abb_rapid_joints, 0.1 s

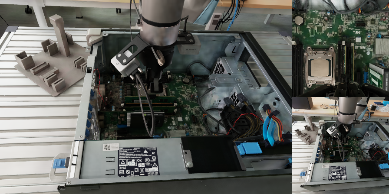R joints 62 -96 138 -133 -89 63, 377 -46 81, 3 0 -100, 100 0 3, 1. Camera 741 -111 486, -66 10 -75, 7 100 7
MoveAbsJ [62.2,-96.5,137.8,-133.1,-89.4,62.8], vmax, fine, tool0;
g_MoveTo 1.1;

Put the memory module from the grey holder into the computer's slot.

MoveAbsJ [62.2,-96.5,138.0,-133.3,-89.4,62.9], vmax, fine, tool0;
g_MoveTo 0.2;
